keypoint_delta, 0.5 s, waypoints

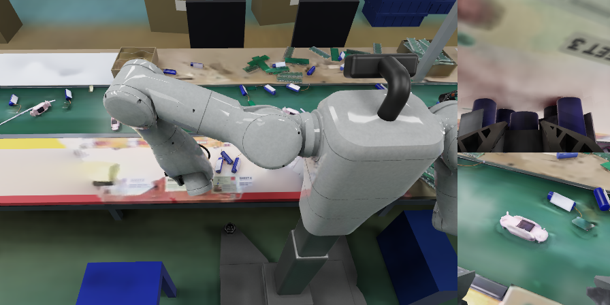R 699 738 783, -29 57 77, 93 -2 37, 79. L -171 851 637, -32 67 67, -91 -1 -42, 20. Camera 886, 0 78 63, 100 0 0

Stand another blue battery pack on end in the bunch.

L497505503518500508482500492
